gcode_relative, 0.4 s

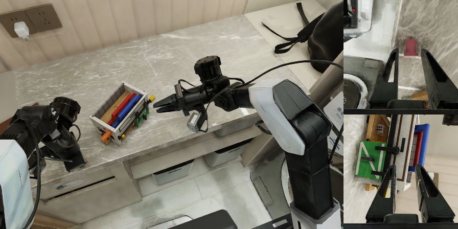R 438 -70 115, 14 96 -26, 5 26 97, 24. L 389 200 24, -1 1 -100, 98 22 -1, 29. Camera 81 10 675, 49 -16 -85, -31 -95 0

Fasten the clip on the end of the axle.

T1 G91 G1 X0.0 Y0.0 Z0.0 A0.0 B0.0 C0.0 S24.0
T2 G91 G1 X1.1 Y-0.9 Z0.4 A0.0 B-0.7 C-0.1 S0.0
